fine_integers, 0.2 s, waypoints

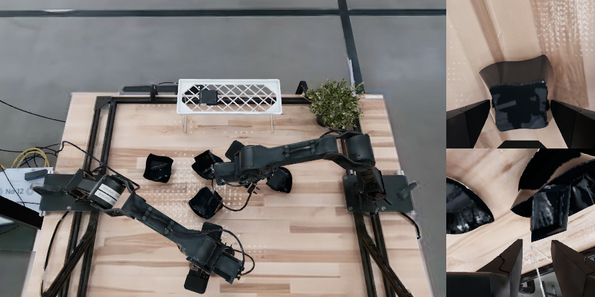R 81 -98 102, 49 -15 -86, 54 83 17, 22. L -212 64 34, 0 0 -100, 96 -28 0, 69. Camera -303 10 1049, 41 0 -91, 0 -100 0
8079,-9848,10203,7961,24746,137,2247,-21177,6434,3416,-25091,-18883,58,6872

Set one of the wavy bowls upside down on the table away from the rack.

8079,-9848,10203,7965,24725,137,2200,-21139,6444,3069,-25065,-18855,125,7976
